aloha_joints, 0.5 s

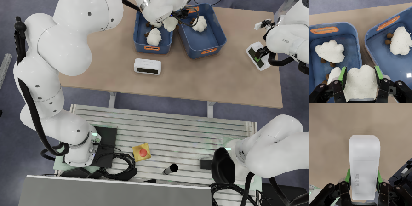R joints 53 -18 -60 -140 -19 128 -22, 458 -458 91, 0 1 -100, 52 -85 0, 47. L joints -16 22 -23 -102 32 139 -50, 610 2 137, 42 -5 -91, -9 -100 1, 57. Camera -145 28 987, 32 2 -95, 10 -99 1
[-0.281, 0.376, -0.396, -1.777, 0.552, 2.434, -0.868, 0.70, 0.929, -0.310, -1.040, -2.440, -0.332, 2.233, -0.386, 0.58]

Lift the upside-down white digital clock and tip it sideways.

[-0.466, 0.593, -0.405, -1.473, 0.604, 2.324, -0.830, 0.21, 0.868, -0.409, -0.927, -2.352, -0.367, 2.047, -0.345, 0.09]
